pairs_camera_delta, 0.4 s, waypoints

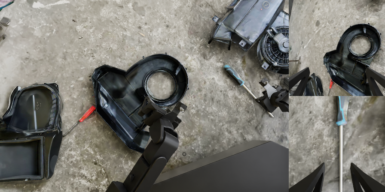R 499 5 1391, -31 -9 95, 74 -65 18, 44. L 46 34 1134, -11 -64 76, 74 46 49, 99. Camera 1465, 0 -12 -99

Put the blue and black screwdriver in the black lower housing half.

R: position x=+0 y=-4 z=+13 rotation rx=+0.2 ry=+0.4 rz=-0.4 grip=+1 | L: position x=+0 y=+0 z=+0 grip=+1
